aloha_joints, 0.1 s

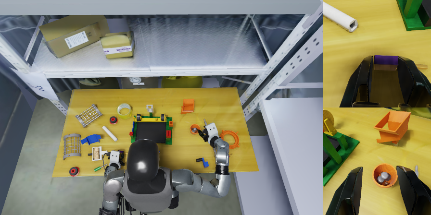R joints 4 -60 -38 -17 47 46 46, 276 -281 176, 76 40 -51, 45 -89 -3, 38. L joints 34 12 9 -40 -10 22 -18, 179 184 25, 84 -15 -52, -17 -99 1, 27. Camera -82 -38 1116, 46 -2 -89, 0 -100 2
[0.601, 0.215, 0.152, -0.692, -0.177, 0.377, -0.313, 0.34, 0.061, -1.046, -0.670, -0.299, 0.825, 0.808, 0.797, 0.47]

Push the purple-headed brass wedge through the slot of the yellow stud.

[0.548, 0.445, 0.182, -1.028, -0.531, 0.673, 0.023, 0.00, 0.061, -1.046, -0.670, -0.299, 0.825, 0.808, 0.797, 0.46]
